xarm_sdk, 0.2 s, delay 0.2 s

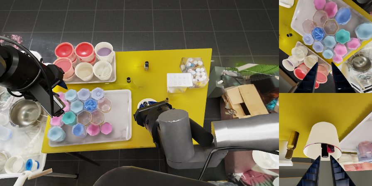R 391 26 77, 55 32 -77, -50 87 0, 22. L 350 302 164, 20 -17 -97, -74 62 -26, 31. Camera 137 0 716, 42 8 -91, 19 -98 0
right.set_servo_cartesian([390.8, 25.8, 77.2, 179.9, 39.5, -150.2])
right.set_gripper_position(185)
left.set_servo_cartesian([350.0, 301.8, 163.7, -164.9, -0.1, -130.0])
left.set_gripper_position(262)

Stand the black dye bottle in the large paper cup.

right.set_servo_cartesian([465.8, 37.1, 94.0, 179.5, 35.6, -156.7])
right.set_gripper_position(243)
left.set_servo_cartesian([349.9, 301.8, 163.6, -164.9, 0.0, -130.1])
left.set_gripper_position(263)
